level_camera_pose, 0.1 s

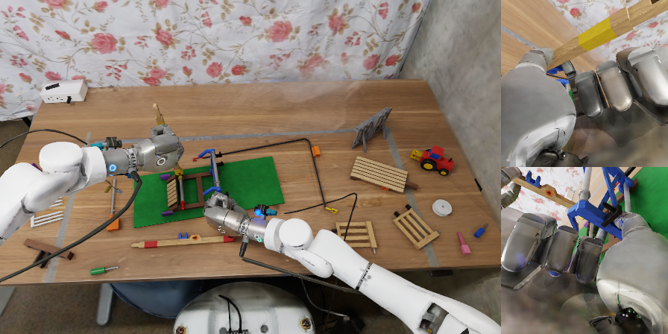R -91 836 468, -20 25 95, 98 10 18, 12, tips -39 -155 236, -39 -174 237, -19 -147 138, 2 -149 134, 22 -157 126. L -221 692 556, -11 32 94, 99 -7 14, 13, tips -67 158 223, -68 180 224, -35 155 127, -17 158 124, 2 165 116. Camera 896, 0 83 56, 100 0 0
R477709367480525595598510518012t500500500i500500500m500500500r500500500l500500500 L445673389489532594599493514013t500500500i500500500m500500500r500500500l500500500

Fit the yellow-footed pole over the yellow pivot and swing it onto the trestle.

R477709367480525595598510518000 L445672390489531594599492514000
